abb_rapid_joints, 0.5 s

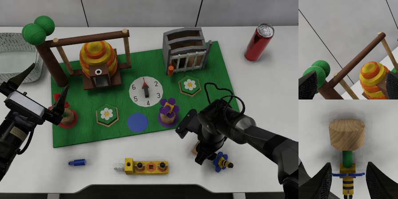R joints 34 99 -51 -6 55 -19, 217 -179 68, -8 -13 -99, 83 -56 0, 40. L joints 2 58 -20 39 -36 1, 315 231 290, 93 -34 -11, -35 -77 -53, 81. Camera -1 -8 889, 41 1 -91, 2 -100 0
T_ROB_R: MoveAbsJ [33.8,99.5,-51.1,-5.6,55.3,-19.0], vmax, fine, tool0;
T_ROB_R: g_MoveTo 40.1;
T_ROB_L: MoveAbsJ [1.8,58.0,-20.0,39.4,-35.7,1.2], vmax, fine, tool0;
T_ROB_L: g_MoveTo 80.5;

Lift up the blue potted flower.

T_ROB_R: MoveAbsJ [33.5,104.2,-46.8,-6.2,46.3,-17.6], vmax, fine, tool0;
T_ROB_R: g_MoveTo 39.4;
T_ROB_L: g_MoveTo 81.6;
